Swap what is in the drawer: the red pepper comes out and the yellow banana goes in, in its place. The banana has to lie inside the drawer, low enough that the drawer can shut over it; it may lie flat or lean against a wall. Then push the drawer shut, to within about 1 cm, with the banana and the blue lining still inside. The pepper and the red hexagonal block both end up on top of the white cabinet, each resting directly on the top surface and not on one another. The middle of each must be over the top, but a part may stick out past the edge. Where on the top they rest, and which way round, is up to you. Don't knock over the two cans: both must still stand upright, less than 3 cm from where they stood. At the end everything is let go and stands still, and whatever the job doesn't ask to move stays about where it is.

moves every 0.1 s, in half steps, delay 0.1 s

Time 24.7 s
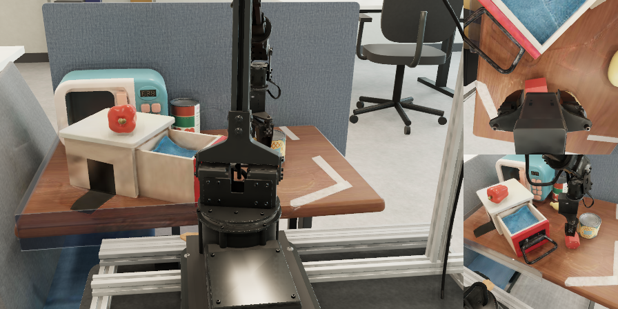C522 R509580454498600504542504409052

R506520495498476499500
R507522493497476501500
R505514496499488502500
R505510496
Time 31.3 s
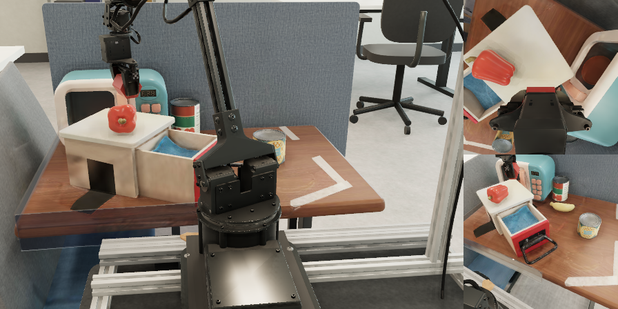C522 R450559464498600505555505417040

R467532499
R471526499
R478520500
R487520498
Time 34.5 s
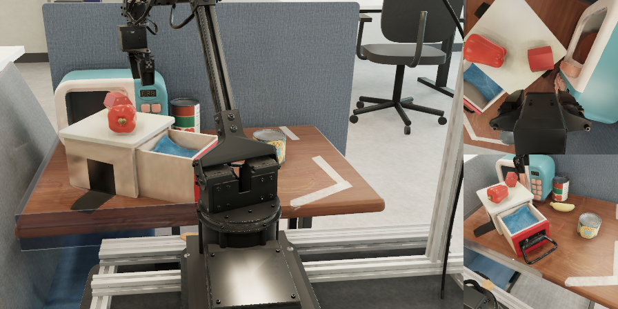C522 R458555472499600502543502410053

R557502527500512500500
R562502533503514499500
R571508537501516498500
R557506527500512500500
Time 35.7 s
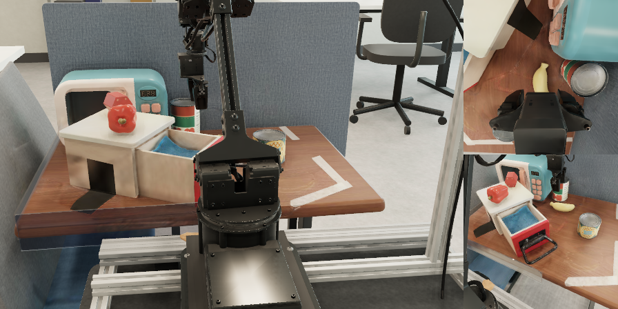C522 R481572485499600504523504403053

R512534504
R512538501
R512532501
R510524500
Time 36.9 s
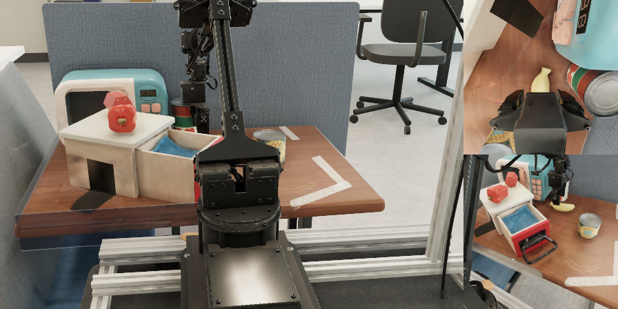C522 R481585485500600504523504403053

R510498502
R509498501
R509498501
R508498503
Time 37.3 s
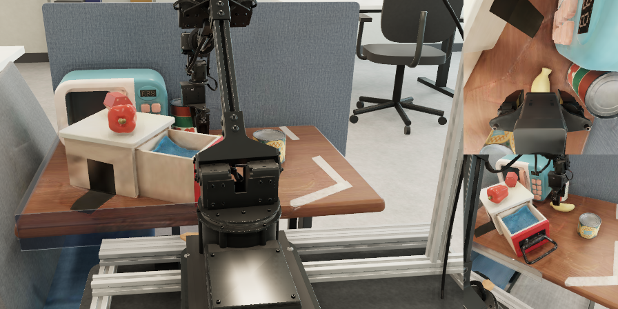C522 R481585485500600504523503403053

R506498502
R504498501
hold
hold
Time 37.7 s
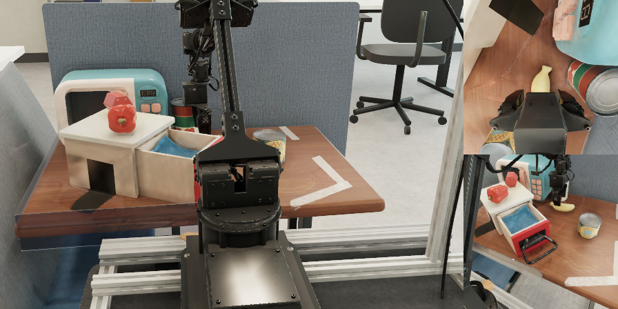C522 R482585485500600504523504403053

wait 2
R503514502
R505532503
R504542501
R501544498
R499530497
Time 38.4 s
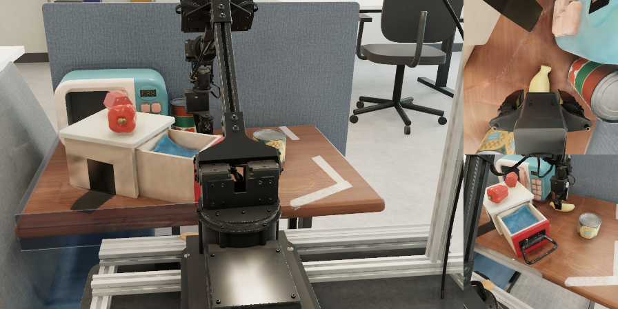C522 R483590486500600504523504403053

R499522497
R498512499498500499464
R498506499498500499464
R500504500500500500477
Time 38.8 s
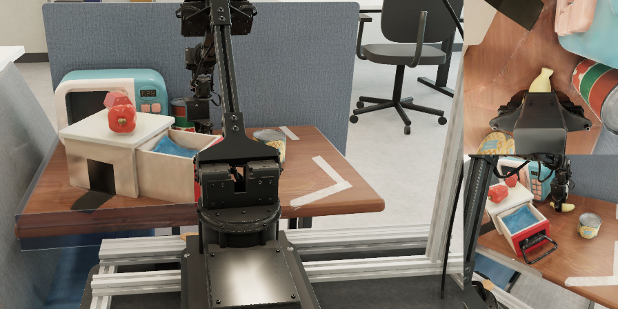C522 R483593486500600504523504403036

R498504499500500500484
R498504499498500499485
R498504499498500499485
R498484499
R498466499
R499436502
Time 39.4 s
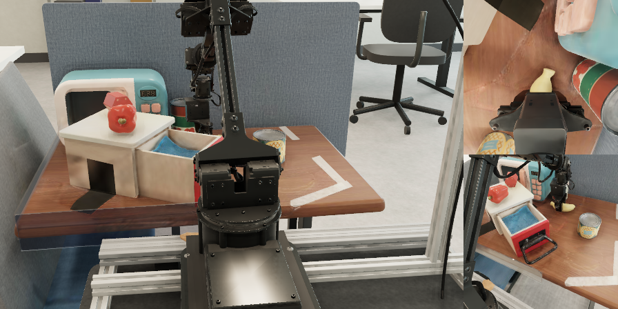C522 R483593486500600503523503403032

R499412504
R499406509506500502490
R500418507
R501450506
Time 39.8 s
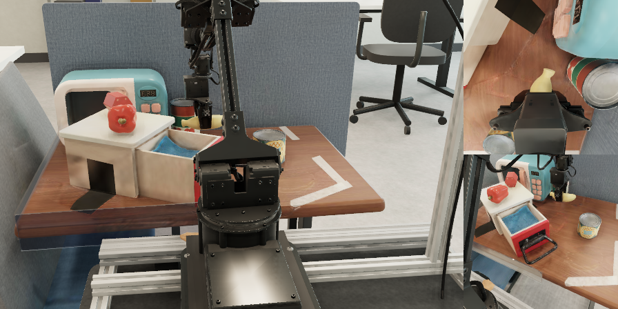C522 R483581486500600501524501403032

R501476503
R500488500
R502490501
R502490501
R502488501
R502492501
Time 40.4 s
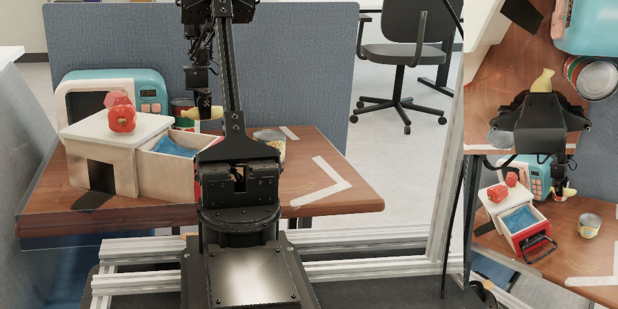C522 R483577486500600502524502403032

R501494503
hold
hold
hold
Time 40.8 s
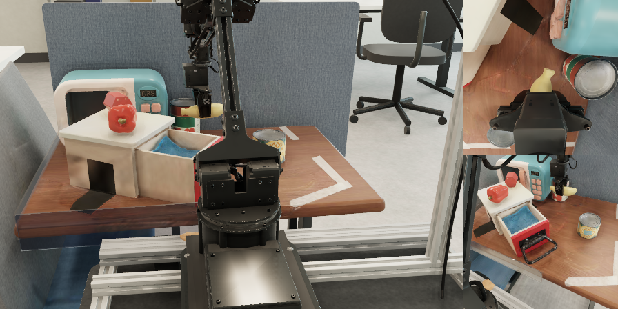C522 R483576486499600503524503403032

hold
R497484493
R495468487500498500490
R489460463
R486462444500496500490
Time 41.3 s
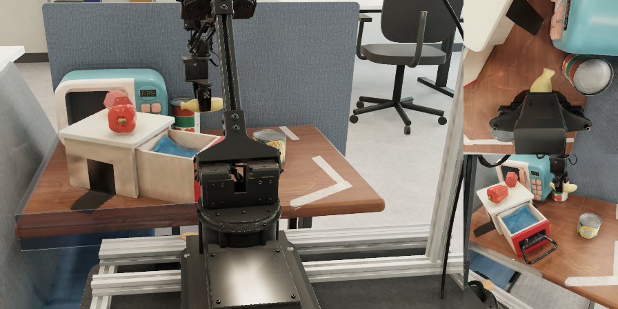C522 R483572484499600503524503403032

R486472446498494499490
R484476443500494500490
R481482433500492500490
R481482426500492500490
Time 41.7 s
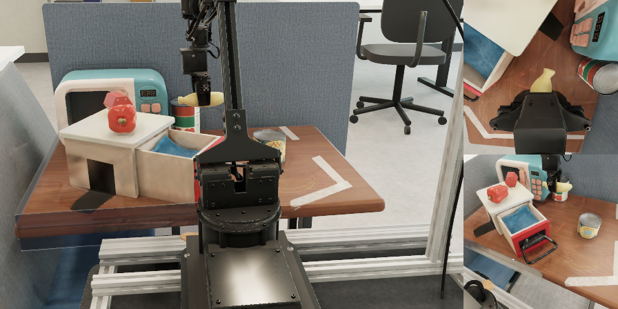C522 R483566473500600501526501403032

R486488456
R486490456
R485490441502496501490
R482486424502494501490
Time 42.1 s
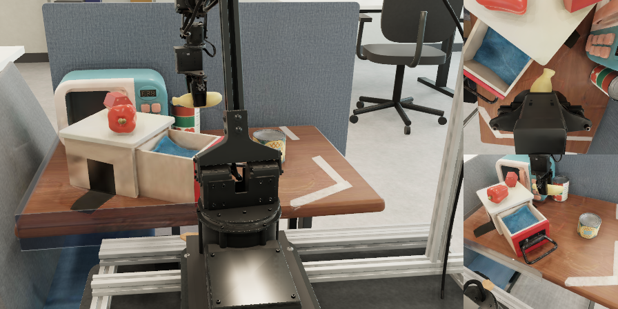C522 R481563462500600500528500404032

R486490454
R486502454502496501490
R486510439502494501490
R481508429500494500490
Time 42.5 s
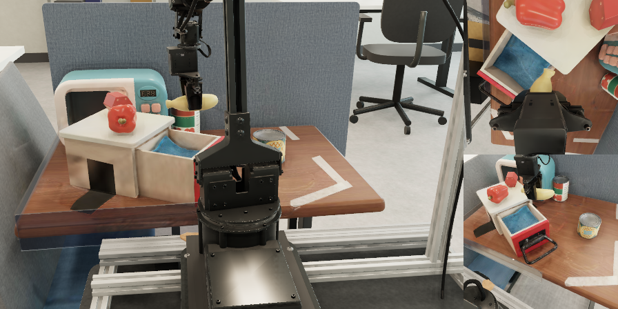C522 R480562451500600501531501405032

R482528441502494501490
R485548451502494501490
R490546462
R492542477
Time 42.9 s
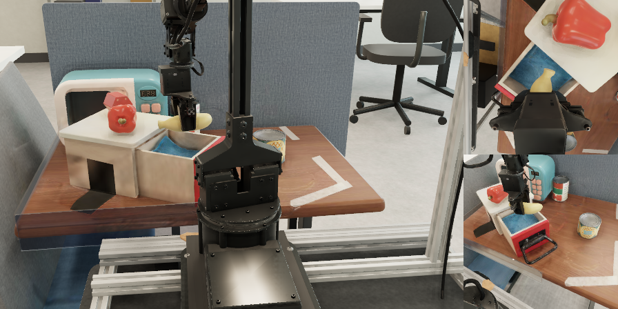C522 R478568441500600502534502406032

R494542488
R492540490497498501490
R492534490
R494532491
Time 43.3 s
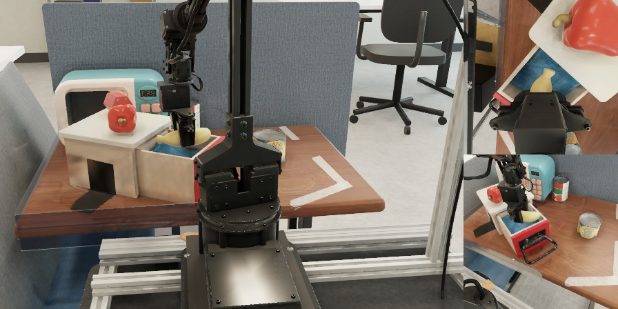C522 R478574439499600504534504406032

R493526493
R495524494
R495524494
R495524494
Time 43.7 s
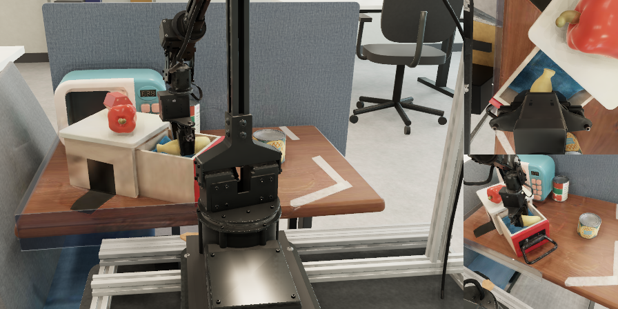C522 R478578439499600504534504406032

R495524494497496501490
R495518494
R496512492497500501515
R495510494499500502515
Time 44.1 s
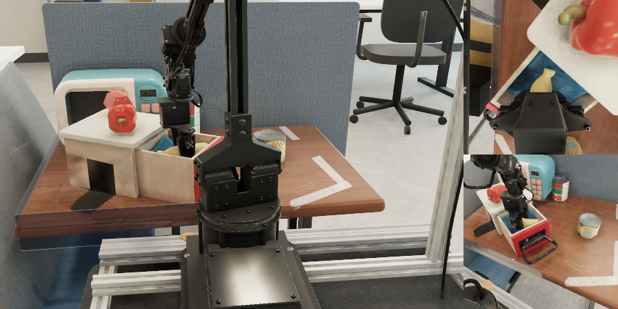C522 R477580439499600504534504406033

R495508494497498501511
R495508494
R493506495
R495506497
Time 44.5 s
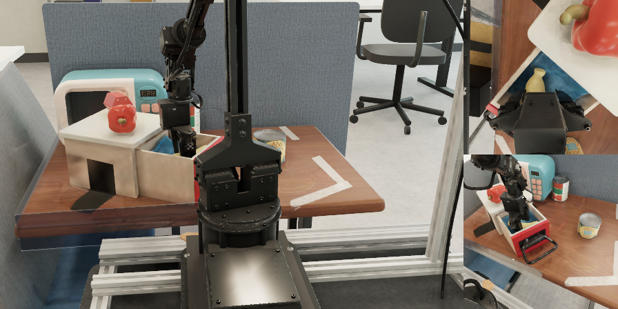C522 R477581439499600504534504406045

R497504498
hold
hold
hold
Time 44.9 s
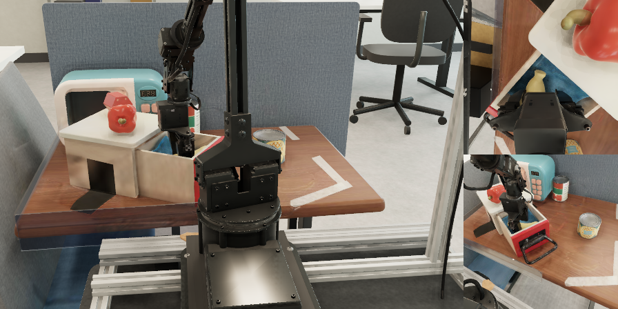C522 R477581438499600503534503406045

hold
hold
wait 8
R502482501
R503466502
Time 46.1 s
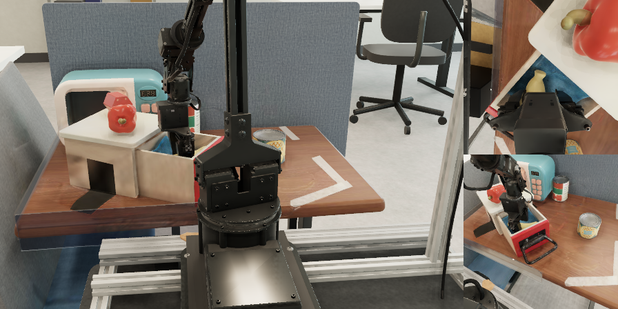C522 R477581438499600503534503406045

R504446505503510499500
R503430507503518499500
R503436507504528501500
R503448507504534501500
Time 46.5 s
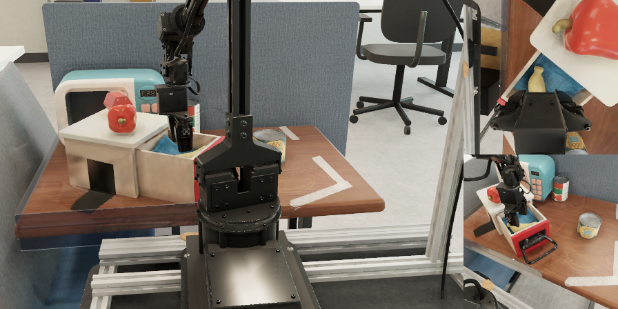C522 R476573438500600501527501404045

R503468502503520499500
R502484504
R503492502
R503492502
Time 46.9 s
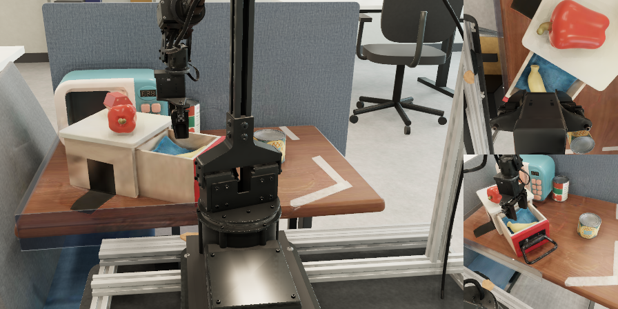C522 R476569438499600502516502401045

R503492502
R503492502
R502494501
R502496501
hold
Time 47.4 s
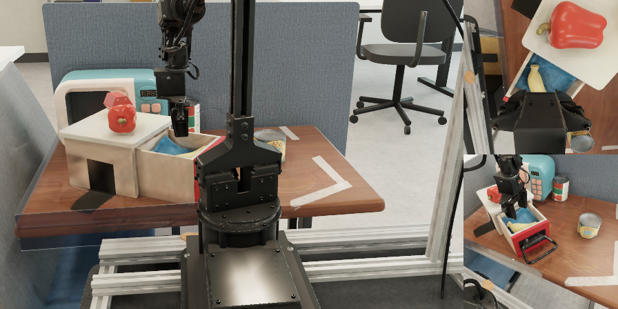C522 R476568438499600502516502401045

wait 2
R521498495501510503500
R538498487503522507500
R556502483503532509500
R562506477504536512500
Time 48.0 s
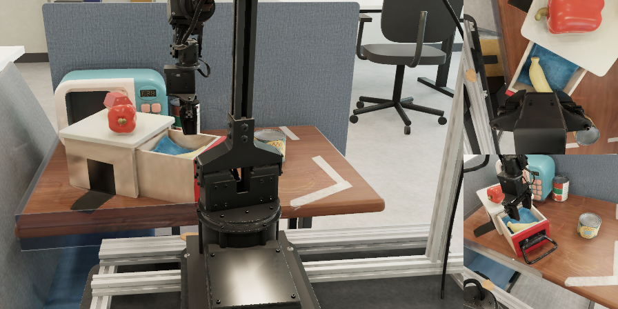C522 R481567437498600503507503400045

R563510480504540512500
R560512481503540514500
R546528483501536513500
R536540486502532511500
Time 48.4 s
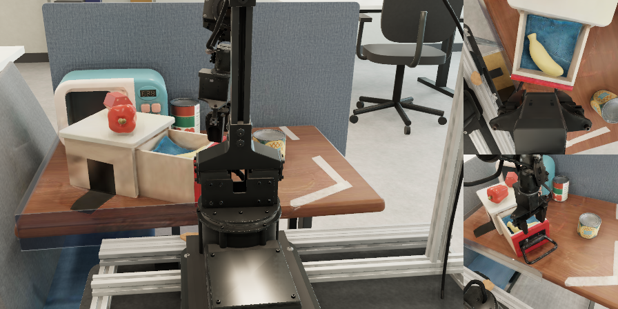C522 R493569434490599506478504403045

R513554492500522510500
R497566498497516508500
R476550503497508508500
R465532505499502512500
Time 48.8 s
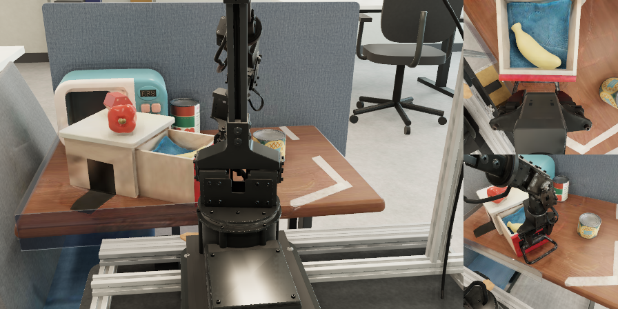C522 R495577434485598512462505407045

R454514514504500515500
R445510516503498517500
R430508520505496521500
R422508524507496522500
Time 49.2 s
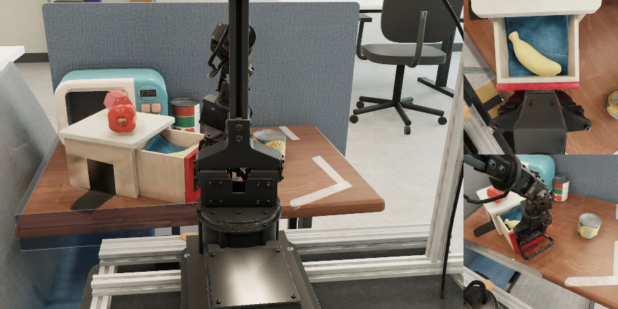C522 R487580437475596515459504409045

R447506517504496515500
R454504514504496512500
R451504515505498513500
R447504517505496513500
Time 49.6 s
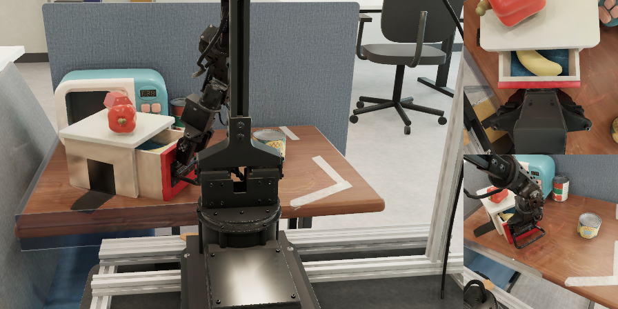C522 R477580440464591519459503409045

R456504514503496509500
R465502512501498506500
R470504508
R477502506503498502500
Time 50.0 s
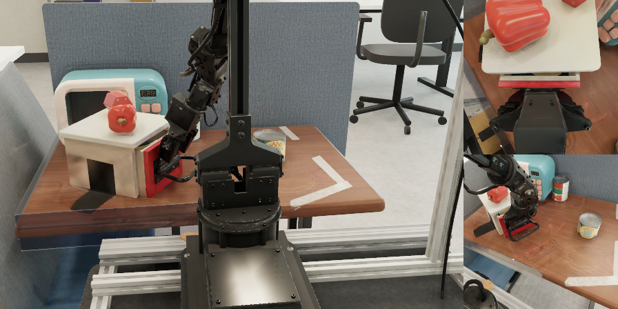C522 R470580443459589520461503408045

R479504505
R479504505
R477504506
R477504506
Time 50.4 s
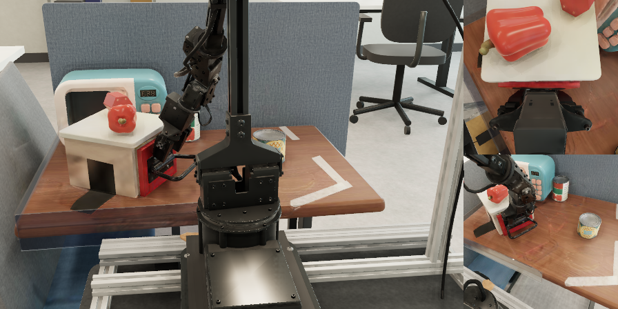C522 R468579444458588521461504408045

R478504504
R484504501
R490504500
R492504502
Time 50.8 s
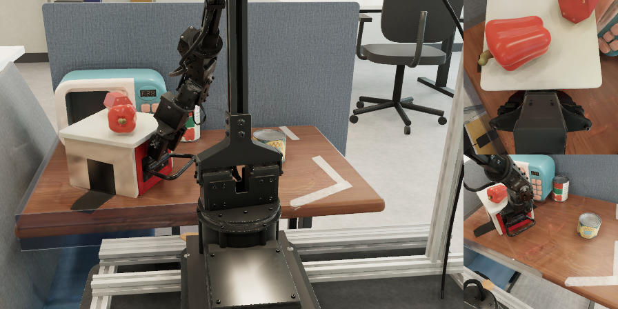C522 R466579445458588521461503408045

R492504502
R493504500
R494502498
R496502499
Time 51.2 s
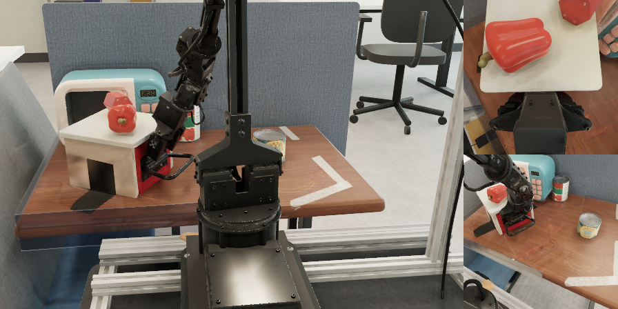C522 R465580445458588522461504408045

R497502498
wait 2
R511494495500500500508
R522488489499500502508
R543472484500500500505
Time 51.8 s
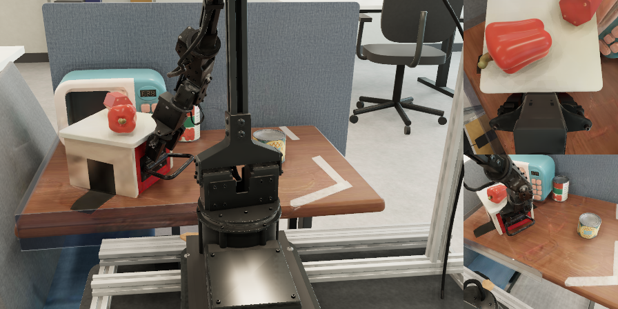C522 R465580445458588521462504408050

R558460479
R565448484
R560444483
R551452487
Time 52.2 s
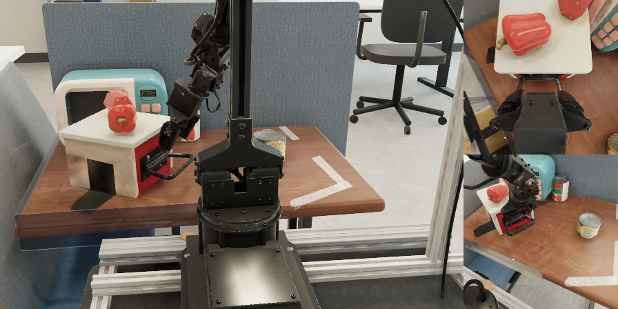C522 R473572442456588520463503407052

R543460491
R529476493
R518488498
R514496500
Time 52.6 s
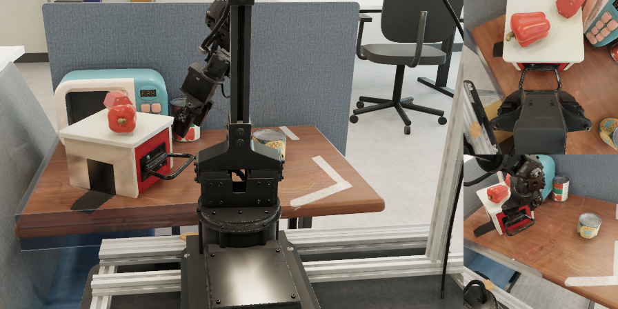C522 R478566439456588520463503407052

R514496500
R513498499
R510498500
R507498500
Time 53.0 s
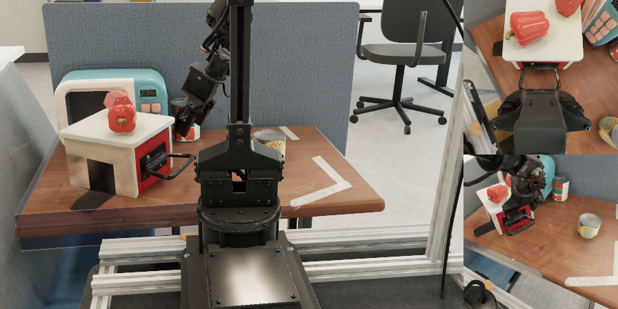C522 R478566439457588521463504407053

R506498499
hold
hold
hold
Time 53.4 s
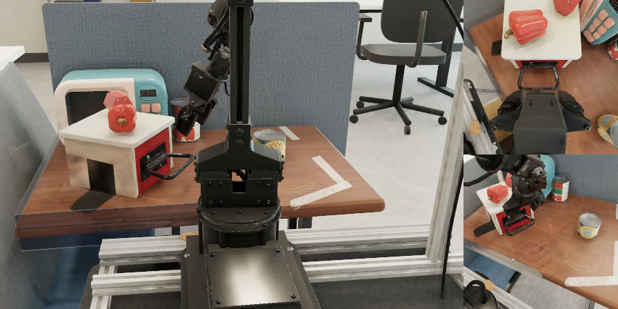C522 R479566439457588521462504408053

hold
hold
hold
hold
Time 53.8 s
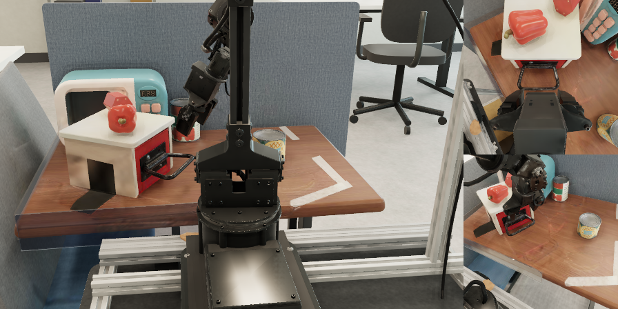C522 R479566439458588521462504408053

hold
hold
hold
hold
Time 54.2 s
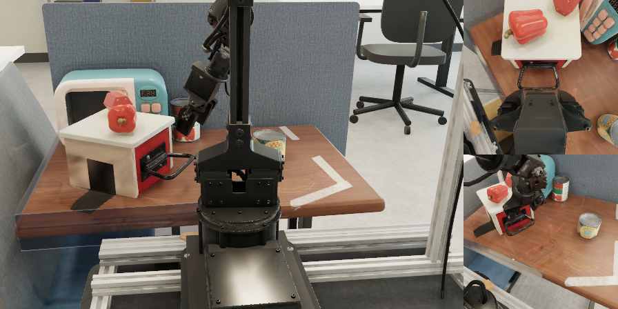C522 R479566439458588521462504408053

hold
hold
hold
